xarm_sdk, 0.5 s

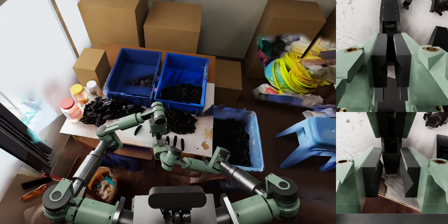R 438 59 22, 70 13 -70, 18 -98 0, 18. L 470 65 43, 0 0 -100, 17 -99 0, 6. Camera -117 36 1188, 56 -3 -83, -2 -100 1
right.set_servo_cartesian([438.0, 58.6, 21.7, 179.8, -45.6, 10.5])
right.set_gripper_position(200)
left.set_servo_cartesian([470.3, 64.7, 43.5, -179.9, 0.1, 9.8])
left.set_gripper_position(63)

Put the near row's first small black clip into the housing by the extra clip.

right.set_servo_cartesian([435.7, 58.8, 20.9, 179.7, -45.2, 10.5])
right.set_gripper_position(148)
left.set_servo_cartesian([471.8, 66.1, 39.9, -179.9, 0.0, 10.3])
left.set_gripper_position(11)
